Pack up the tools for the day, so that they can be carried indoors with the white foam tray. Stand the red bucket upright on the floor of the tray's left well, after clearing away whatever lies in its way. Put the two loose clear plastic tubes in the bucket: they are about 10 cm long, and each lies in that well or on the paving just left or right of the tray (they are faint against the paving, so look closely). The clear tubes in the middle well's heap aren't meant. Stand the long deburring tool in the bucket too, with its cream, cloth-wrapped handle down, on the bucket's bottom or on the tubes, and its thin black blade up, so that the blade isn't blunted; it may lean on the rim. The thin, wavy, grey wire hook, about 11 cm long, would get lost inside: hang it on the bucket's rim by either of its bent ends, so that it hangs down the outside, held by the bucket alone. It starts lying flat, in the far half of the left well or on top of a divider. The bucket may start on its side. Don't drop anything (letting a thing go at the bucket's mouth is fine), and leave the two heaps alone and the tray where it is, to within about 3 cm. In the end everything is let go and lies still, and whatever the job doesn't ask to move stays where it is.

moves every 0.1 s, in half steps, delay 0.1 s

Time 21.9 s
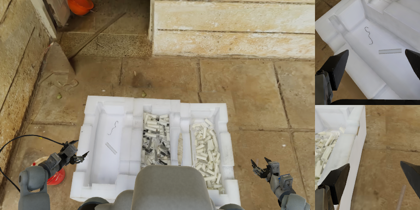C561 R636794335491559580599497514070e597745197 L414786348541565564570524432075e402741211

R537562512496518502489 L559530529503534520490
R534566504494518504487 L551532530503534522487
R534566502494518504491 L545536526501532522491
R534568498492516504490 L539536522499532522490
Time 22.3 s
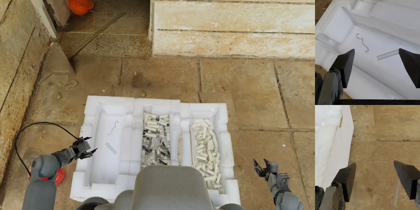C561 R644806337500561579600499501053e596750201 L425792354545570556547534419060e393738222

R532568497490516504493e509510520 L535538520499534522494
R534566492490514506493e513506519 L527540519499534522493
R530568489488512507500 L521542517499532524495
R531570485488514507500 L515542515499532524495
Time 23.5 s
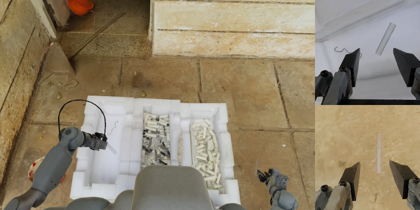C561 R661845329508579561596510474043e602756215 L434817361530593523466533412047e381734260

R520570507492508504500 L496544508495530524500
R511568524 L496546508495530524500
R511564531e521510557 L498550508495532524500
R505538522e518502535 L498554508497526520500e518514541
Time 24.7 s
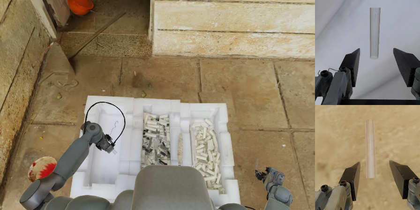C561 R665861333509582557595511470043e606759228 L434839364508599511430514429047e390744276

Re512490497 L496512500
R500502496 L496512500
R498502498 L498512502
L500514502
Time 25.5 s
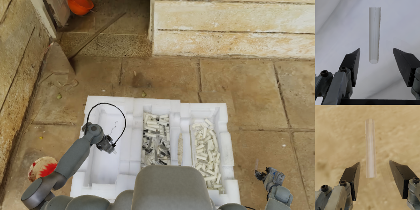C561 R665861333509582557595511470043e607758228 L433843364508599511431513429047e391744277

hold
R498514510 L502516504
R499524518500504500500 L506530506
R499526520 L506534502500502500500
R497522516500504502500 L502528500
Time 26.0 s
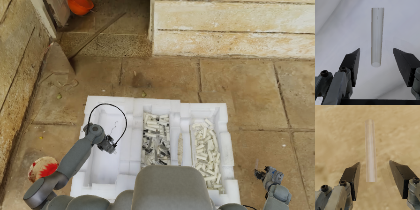C561 R665864335510582557594511468043e607759230 L435846365508599512430514430047e392745278

R500516510 L498518500
R500514508 L500516500
R500512506 L500514502
R498510508 L500514502
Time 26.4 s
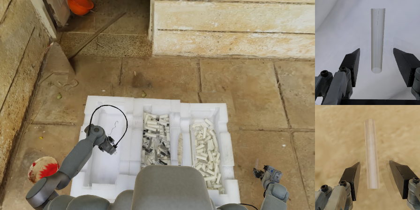C561 R666867337510582556594511467043e607761234 L435850365508599512430514430047e394747278

R498510508 L498512502
R498510508 L498512500
R498512506 L500512500
R498510506 L500510500
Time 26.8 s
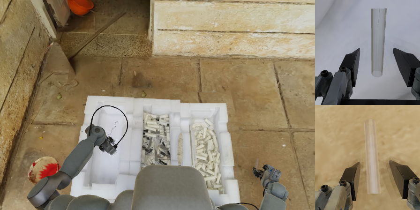C561 R666869339510582556594511467043e607761236 L435852366508599512430514430047e394748279

R498504502500500500460 L500506500500500500460
R496502502500500500460e506496498 L498502500500500500460
R496500500500500500469e508494498 L500502500500500500464
R498500500500500500484 L500502500500500500484
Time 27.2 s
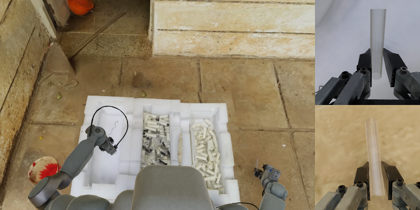C561 R666869339510582557594511466017e607761237 L435853366508599512430514430017e395748279

R498500500500500500484 L500502500500500500484
R498500502500500500484 L500502500500500500484
hold
hold
hold
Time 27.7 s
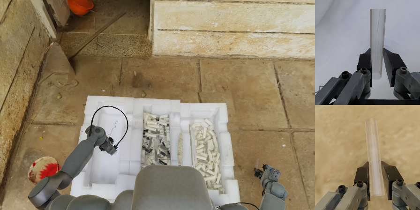C561 R666869339510582556594511467017e608761236 L435853366508599512430514430017e395748279

hold
hold
R502470500 L498468498
R502438500 L496438498
R508398502 L496400502
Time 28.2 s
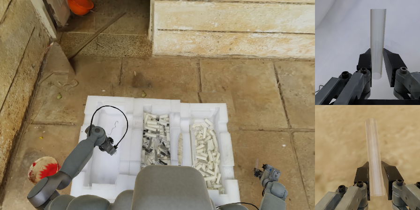C561 R665865338510583556593512466017e608759233 L434848365508599511430513430017e392745278

R508378504 L498382500
R508370506 L490374496
R506370508e532454450 L480376493502500502490
R502390506e534452458 L467416490500498502490
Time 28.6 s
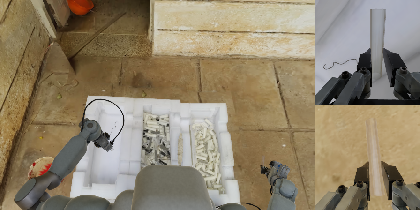C561 R666844338510582556593512466017e611754224 L432828363508599511430513429017e386738276

R502410502 L465452488498500502490
R496424500502496500490 L457474480e470450493
R502444500 L471482487498498502490e474454497
R484452503502492498490e537444478 L465488488
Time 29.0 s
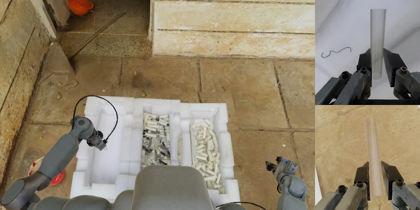C561 R666827339509581557594512467017e618744217 L425818361506599510431511429017e380729274

R464450506506486500490e535440474 L465490482496498500490
R462448510506484500490 L455490480496498502490
R452464508508482502490 L447490480496496504490
R441470515512478501490e523450483 L437490473494496504490
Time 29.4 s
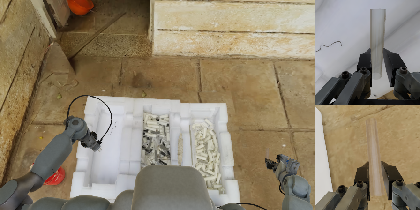C561 R659818341504579561596514476017e623735213 L417816358505600508432509427017e376722272

R435476515512478501490e529444487 L431490473494496504490e477446483
R432480511510476502490 L431490473494494504490e479446485
R428482511510476502490 L431494471492494504490
R433480513512476501490 L431496471492494504490
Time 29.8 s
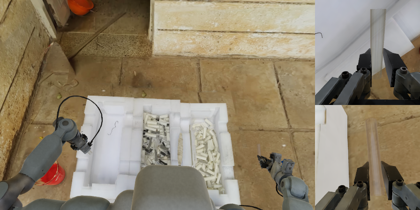C561 R646813344492574567598517493017e627727211 L404815353502600504434504425017e373713269

R431478515512476501490e518470503 L428500469492494504490
R433480513510478502490e518470505 L429502471492494504490
R428480511508478502490 L431504471490492504490
R428482511508480502490 L430506469490490504490
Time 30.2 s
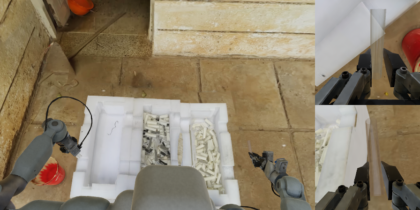C561 R633808347481568571598518510017e630723211 L391815347499600499437499422017e371708266

R431478513508480502490 L428508467490490504490
R431478513506480502490 L428510469488492505490
R431476515506482502490 L430514469488492505490
R429476513506484502490 L433516471488490505490
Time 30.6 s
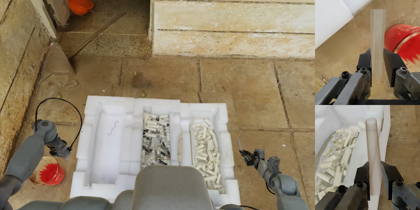C561 R619804349470564571595518523017e631722212 L377816341497600491441491420017e370706266

R428476511504484502490 L432516469486490507490
R429476513504484502490 L435518471488488505490
R429476513502484502490 L433518473488488505490
R428478511502486500490 L431516471486490507490
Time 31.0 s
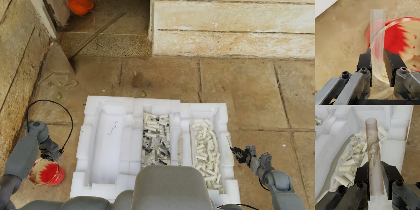C561 R605800352462562568592519534017e632722215 L364820336494598483447482417017e371709267

R430474511502486500490 L435518473488490505490
R428476509500486502490 L433520471488490505490
R430476511500488500490 L441534473490490504490
R430476511500490500490 L457548478492492504490e511522528
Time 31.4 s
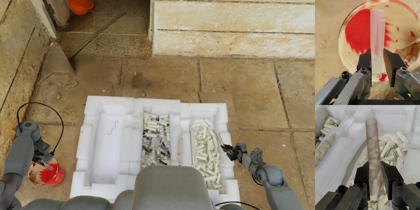C561 R591796354456562565589520542017e634722219 L351824330492596474453473416017e373714270

R428474509500488502490 L477562483496496502490e511522528
R428474509500488502490 L485566487
R456484508500494500490e517482527 L496542492
R460486506500494500490e519478529 L498536494
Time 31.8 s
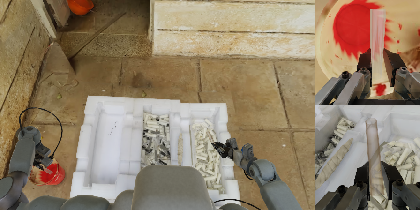C561 R577791356450562561585521548017e636722224 L348837327492595471455471416017e376720274

R460488504500492498490 L494540496
R456486504500492500490 L502546494
R474488505 L500524494e505504516
R480492505e515476523 L496506498498498500518e499490512
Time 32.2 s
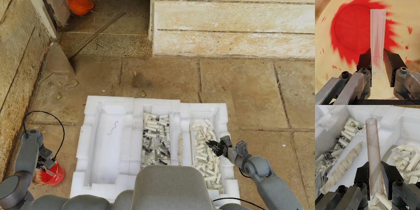C561 R571790356448562559583521551017e639720229 L347844327492595471455471415017e378724276

R480492505500498500490e519470527 L494496500498500500518
R478492501500494500490 L496498500500500500516
R482494503 L500500498500500500505
R486494503
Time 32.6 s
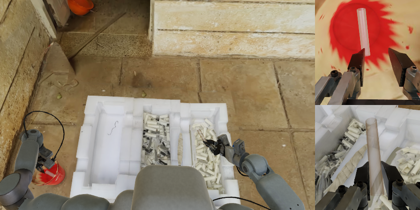C561 R567789357447562558582521553017e641716233 L347844327492595471455470416033e378723278

R488494503e511482520
R488494503500498500490e513476521
R488496503
R488496503 Le496488504
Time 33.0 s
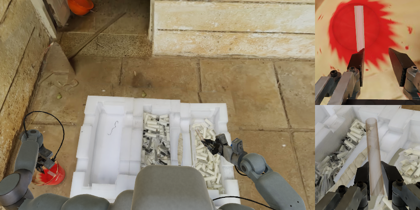C561 R564788357447563557582521554017e642714235 L347844327492595471456470416034e377722278

R492496502 Le496486506
R496498502e507486512
R500498502e506484510
hold
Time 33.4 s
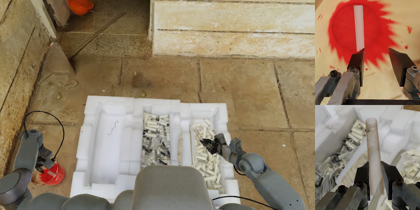C561 R563788357446563557582521554017e643714236 L346844327492595471456470416034e377721278

hold
hold
hold
hold
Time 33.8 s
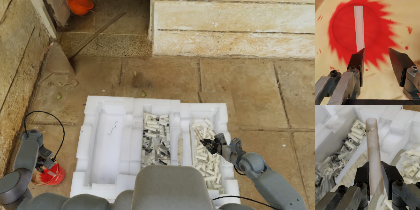C561 R563788357446563557582521554017e643713237 L347844326492595471455470416034e377721278

hold
L502472502
L502444504
L500414510
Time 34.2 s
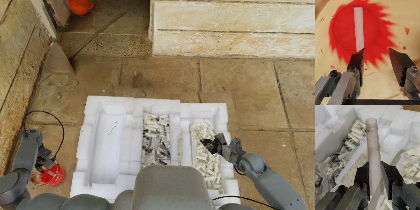C561 R563787357446562557582521554017e643713237 L347839326492595470456470415034e375717277

L507398514
L515426519508510506506
L523462525514520509506
L543500528514524503509
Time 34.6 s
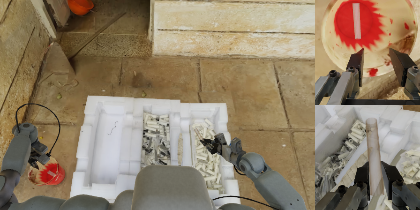C561 R563787357446562557582521554017e643713237 L347824329488596475454472416037e372708272

L546514532512522499506
L529512519506512498500
L521498517504506496500
L517490523504506494500
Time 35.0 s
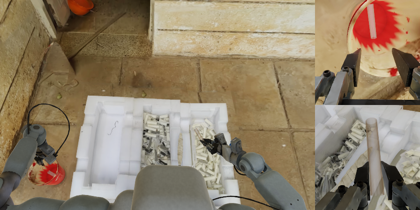C561 R563787357446562557582521554017e643713237 L354825335485598483444478420044e371706270

L519488529504506492500
L515490525502504494500
L509494514
L506500510502500498500
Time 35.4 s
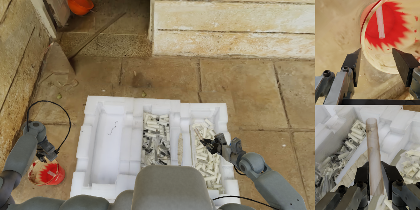C561 R563787357446562557582521554017e643713237 L357823339489598485441482421044e371706271

L506506510502502496500
L508508510
L504508510
L504506510502502498500
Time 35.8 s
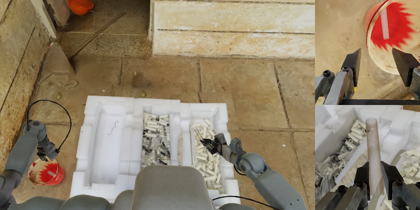C561 R563787357446562557582521554017e643713237 L359824341491599486440484422044e371707272

L504506510
L500504506500502498500
L500504504
hold
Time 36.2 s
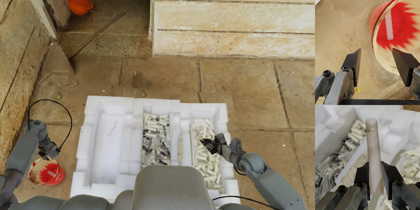C561 R563787357446562557582521554017e643713237 L359825342492599487439485422044e372709272

hold
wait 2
L498522496
L500546494
L501560488
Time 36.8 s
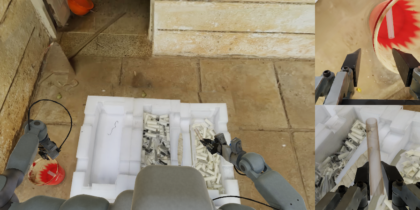C561 R563787357446562557582521554017e643713237 L359828343492599488438485423044e372710273

L499560486
L495548486
L495540488
L496520492498498500460
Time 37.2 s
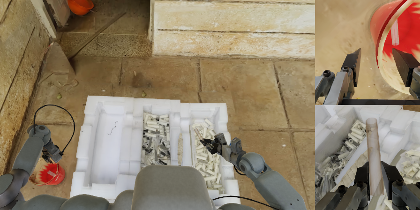C561 R563787357446562557582521554017e643713237 L359838341492599487438485423044e374715275

L498508494498498500460
L498502498498500500467
L500502500500500500487
L500500500500500500492
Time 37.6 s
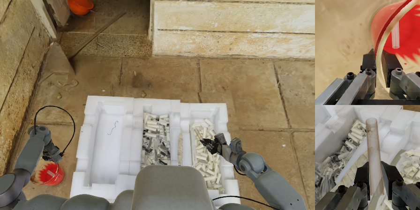C561 R563787357446562557582521554017e643713237 L359840341492599486439485422009e375716276

L500500498500500500492
L500500498500500500492
L500474498
L500448498
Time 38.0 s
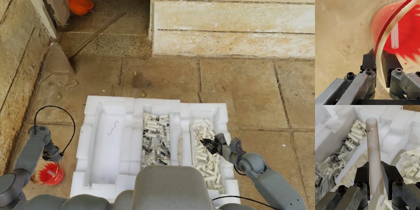C561 R563787357446562557582521554017e643713237 L359839340493599486439485422009e374715275

L496414502
L500396508
L502430510
L504474508
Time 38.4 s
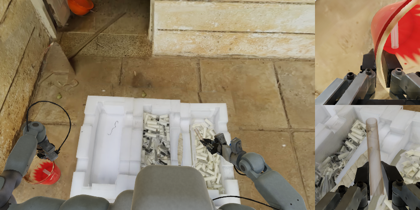C561 R563787357446562557582521554017e643713237 L358822340492599487439484422009e371707271

L506500502
hold
hold
hold
